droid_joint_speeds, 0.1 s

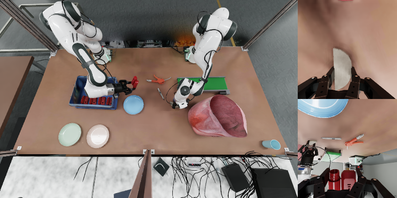R joints -4 21 26 -115 58 112 49, 447 -123 232, -41 77 -49, -88 -48 -2, 64. L joints -23 35 -4 -111 2 146 -92, 554 258 17, 0 -1 -100, 91 -42 1, 40. Camera 869 24 1056, -34 -1 -94, 0 100 -2

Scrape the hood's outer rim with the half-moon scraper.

[0.00, 0.00, 0.00, 0.00, 0.00, 0.00, 0.00, 0.73, -0.01, 0.01, 0.00, 0.01, 0.00, 0.00, -0.01, 1.00]
